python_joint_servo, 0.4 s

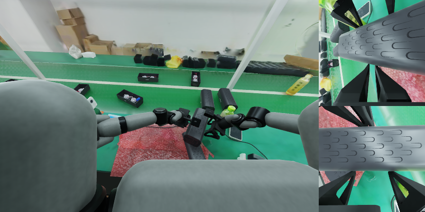R joints -26 82 -52 -122 33 24 -26, 406 -223 116, 23 44 -87, 87 -49 -1, 84. L joints -33 29 -67 -104 -28 15 -34, 454 -119 126, 25 -64 -73, -73 37 -58, 13. Torso joints 680. Base. Camera 64 61 648, 70 -1 -71, 0 -100 1
right.servo_j([-0.459, 1.428, -0.913, -2.131, 0.568, 0.424, -0.445])
right.gripper.move(0.084)
left.servo_j([-0.573, 0.501, -1.171, -1.814, -0.488, 0.257, -0.587])
left.gripper.move(0.013)
torso.move(0.680)
base.move(0.000, 0.000, 0.000)

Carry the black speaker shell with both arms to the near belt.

right.servo_j([-0.459, 1.428, -0.912, -2.131, 0.567, 0.424, -0.446])
base.move(0.020, -0.002, 0.038)
